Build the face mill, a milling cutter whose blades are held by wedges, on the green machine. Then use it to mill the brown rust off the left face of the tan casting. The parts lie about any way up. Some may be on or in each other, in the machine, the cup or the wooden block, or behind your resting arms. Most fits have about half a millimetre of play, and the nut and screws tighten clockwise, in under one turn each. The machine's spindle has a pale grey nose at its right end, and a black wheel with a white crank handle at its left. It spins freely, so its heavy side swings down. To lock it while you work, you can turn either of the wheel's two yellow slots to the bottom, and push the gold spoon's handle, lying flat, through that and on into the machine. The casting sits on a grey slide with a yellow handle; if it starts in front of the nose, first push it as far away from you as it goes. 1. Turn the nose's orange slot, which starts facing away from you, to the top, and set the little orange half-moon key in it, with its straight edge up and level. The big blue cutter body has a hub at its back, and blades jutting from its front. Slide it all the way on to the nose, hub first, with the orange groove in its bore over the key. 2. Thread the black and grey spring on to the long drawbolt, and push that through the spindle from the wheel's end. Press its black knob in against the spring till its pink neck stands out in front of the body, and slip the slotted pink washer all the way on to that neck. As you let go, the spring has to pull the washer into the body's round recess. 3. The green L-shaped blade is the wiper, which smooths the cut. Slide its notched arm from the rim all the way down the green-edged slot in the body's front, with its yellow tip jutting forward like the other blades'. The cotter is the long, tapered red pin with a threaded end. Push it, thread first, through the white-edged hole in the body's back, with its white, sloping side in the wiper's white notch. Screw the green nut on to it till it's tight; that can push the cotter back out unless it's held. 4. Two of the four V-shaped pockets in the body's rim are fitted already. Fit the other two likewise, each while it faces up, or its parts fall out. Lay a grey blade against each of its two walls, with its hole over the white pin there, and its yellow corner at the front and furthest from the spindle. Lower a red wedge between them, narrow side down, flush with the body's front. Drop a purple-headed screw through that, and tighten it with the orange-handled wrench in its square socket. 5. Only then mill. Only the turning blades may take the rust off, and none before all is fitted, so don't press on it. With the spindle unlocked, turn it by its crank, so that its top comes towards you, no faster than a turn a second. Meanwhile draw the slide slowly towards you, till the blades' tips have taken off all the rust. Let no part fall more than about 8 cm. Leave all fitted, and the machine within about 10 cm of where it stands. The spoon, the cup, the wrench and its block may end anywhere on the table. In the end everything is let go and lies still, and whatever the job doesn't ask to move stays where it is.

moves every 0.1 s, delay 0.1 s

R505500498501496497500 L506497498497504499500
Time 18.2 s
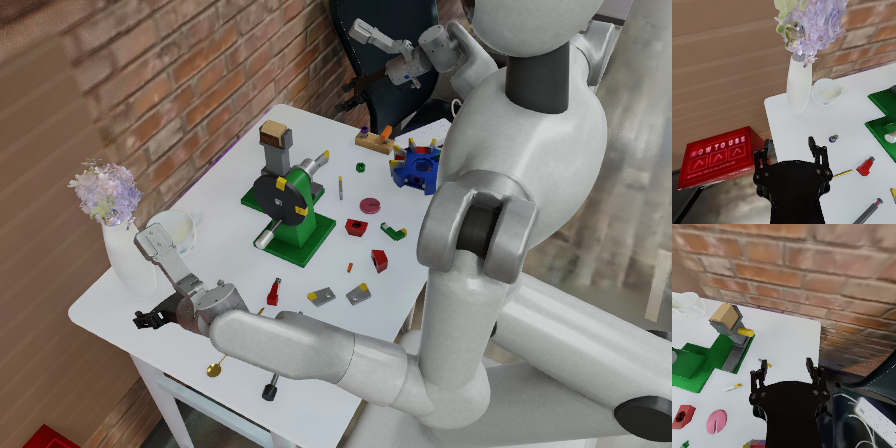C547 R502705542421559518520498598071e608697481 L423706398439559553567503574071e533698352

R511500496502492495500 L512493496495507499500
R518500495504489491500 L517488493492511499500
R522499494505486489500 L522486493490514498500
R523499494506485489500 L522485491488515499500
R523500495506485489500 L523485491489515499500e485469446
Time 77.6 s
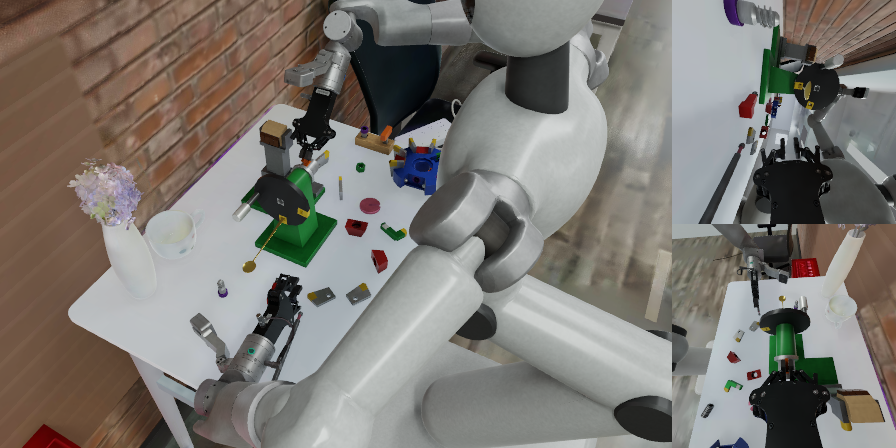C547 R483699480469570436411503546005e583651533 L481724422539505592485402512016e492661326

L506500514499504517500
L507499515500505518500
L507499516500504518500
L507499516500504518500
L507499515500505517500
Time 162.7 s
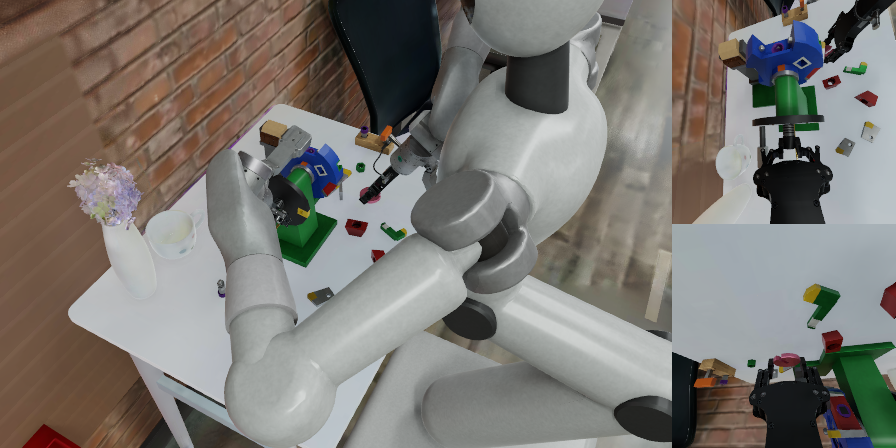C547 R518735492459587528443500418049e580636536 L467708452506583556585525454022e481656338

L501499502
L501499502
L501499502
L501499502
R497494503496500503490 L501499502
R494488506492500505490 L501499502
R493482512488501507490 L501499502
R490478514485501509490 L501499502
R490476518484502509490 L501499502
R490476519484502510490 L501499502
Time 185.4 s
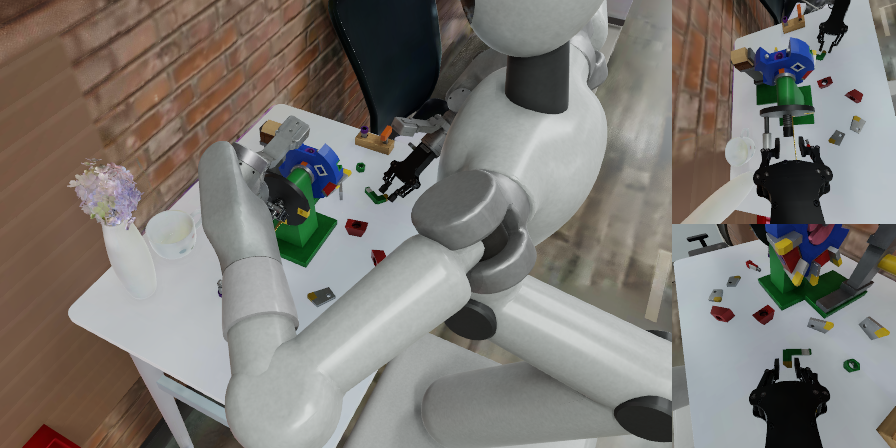C547 R529741497433561457446501584027e618634533 L467698446506582557585526454035e482651332

R511487510
R502495505
R499498500
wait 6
R501501501497501506500
R502503502493501511500
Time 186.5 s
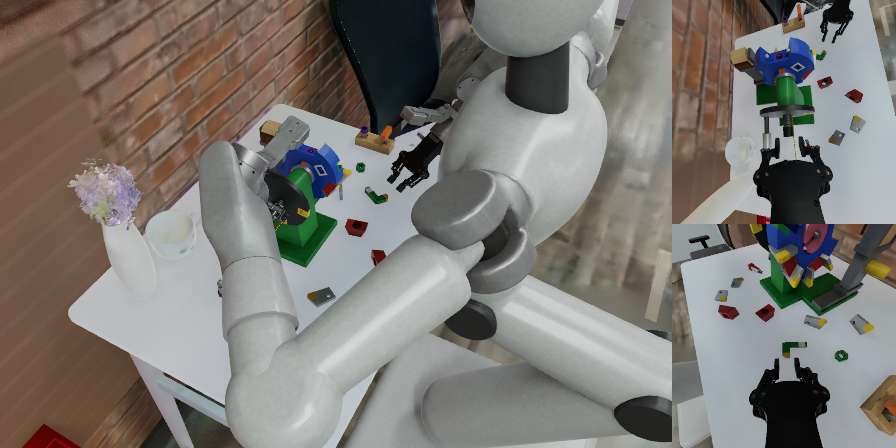C547 R532735500430556456447499585027e623632531 L467698446506582557585526454035e482651332

R507509502494501507500
R507510501495501507500
R506507501493502510500
R507509501494502508500
R505509499497500503500
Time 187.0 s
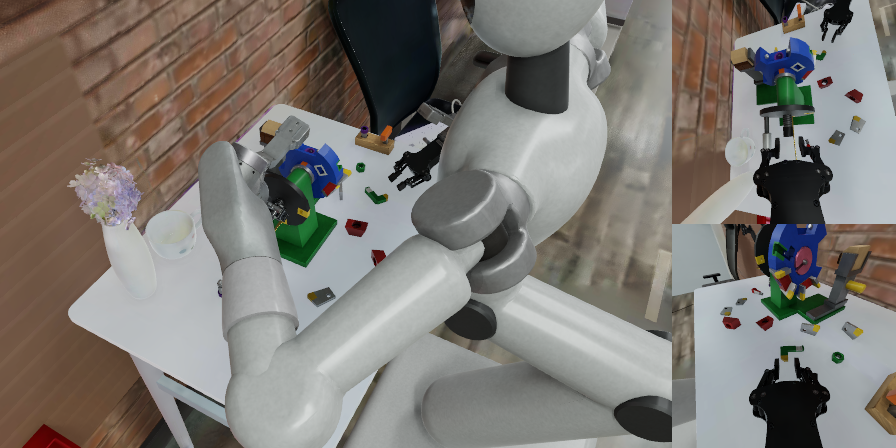C547 R534737502420537453449499586027e617637533 L467698446506582557585526454035e482651332

R503506499
R501503500
R501502500
R501502500
R501502500
hold
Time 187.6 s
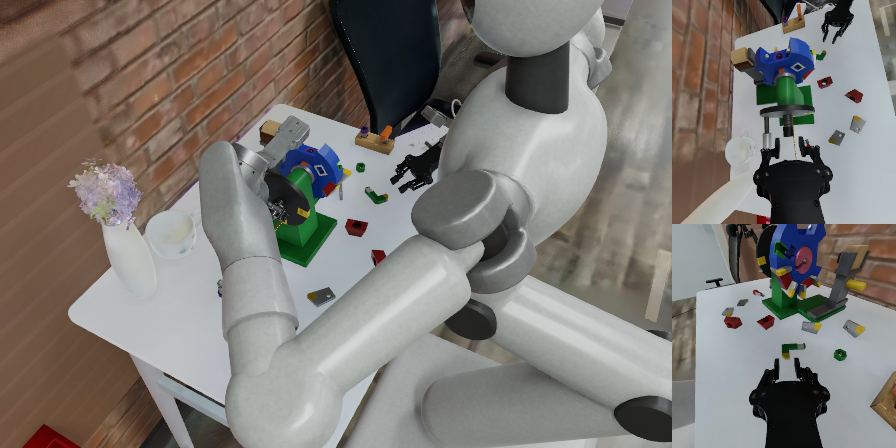C547 R534738501420537452449500586027e615639534 L467698446506582557585526454035e482651332

hold
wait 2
R494504496500501499500
R489507493
R488506490
R492503493
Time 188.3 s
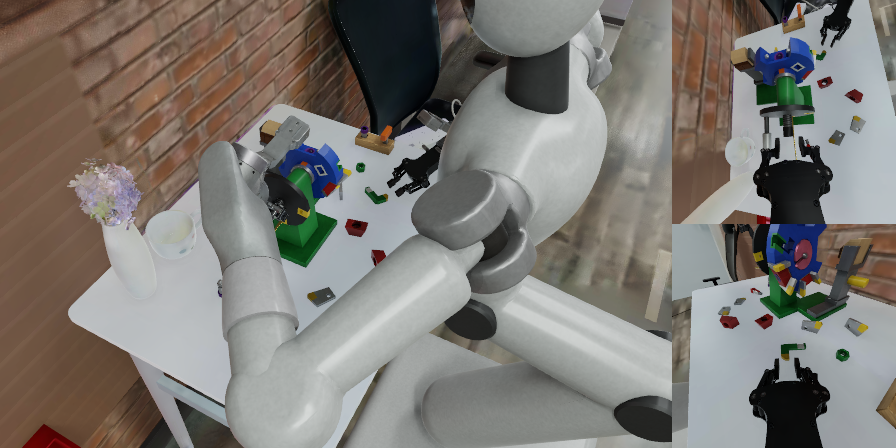C547 R532740500420537453450500587027e613641534 L467698446506582557585526454035e482651332

R494503496
R493504497
R493504496
R494503497
R495502497
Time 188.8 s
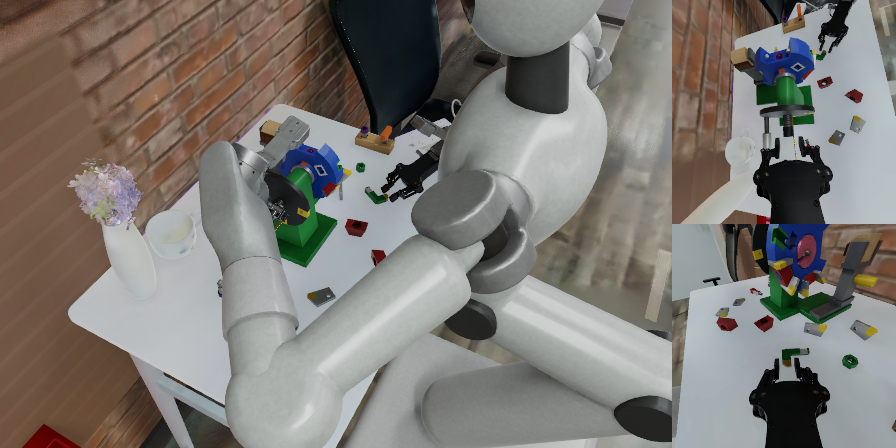C547 R528742497420537453449501586027e610643534 L467698446506582557585526454035e482651332

R494502497
R494502497
R495502498
R498501499501500499472
R499501500501500499472
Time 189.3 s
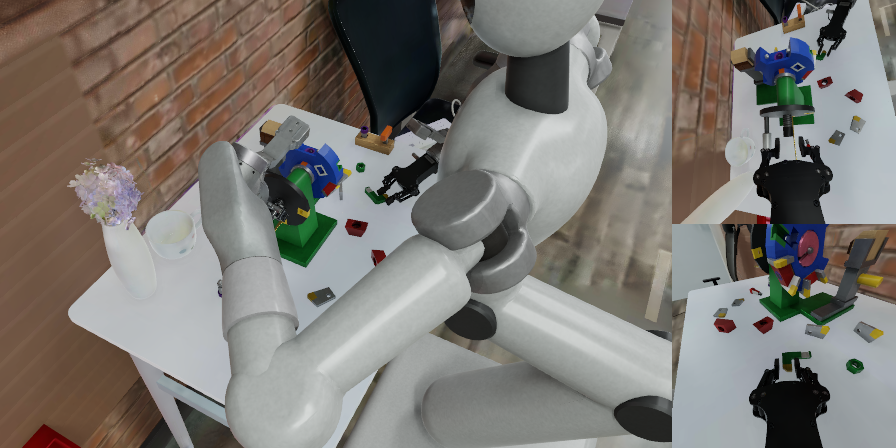C547 R527743496420538453449501586017e609644534 L467698446506582557585526454035e482651332

R499499500500500500483
R499499501500500500484
R499499501500500500484
hold
hold
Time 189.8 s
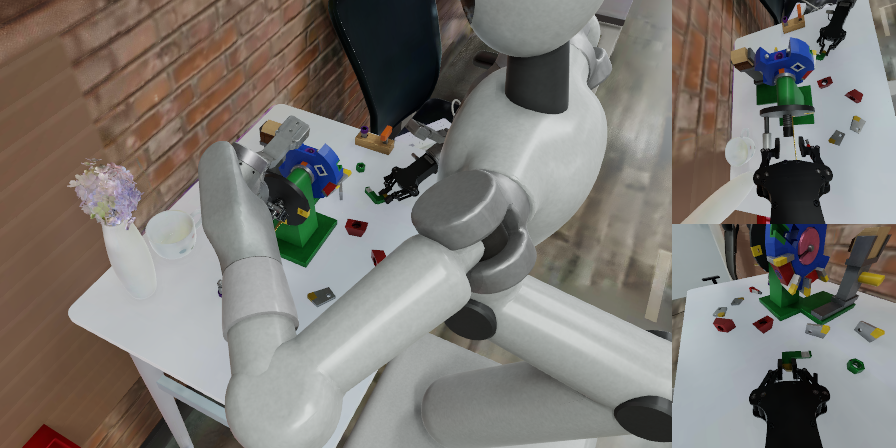C547 R526743496420538453449501586016e609643534 L467698446506582557585526454035e482651332

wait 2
R500494500
R500488499
R499478499
R499472500
R499481501
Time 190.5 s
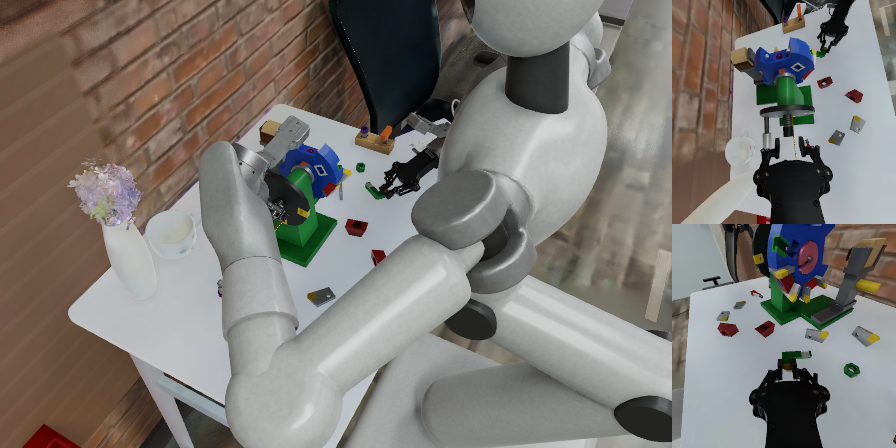C547 R527737496421539453449501586016e612640534 L467698446506582557585526454035e482651332

R499493501
hold
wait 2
R499489497498496498490 L513502500502499497500
R498478495497493495490 L526504499505497494500
R494469497497492494490 L535507499506497492500
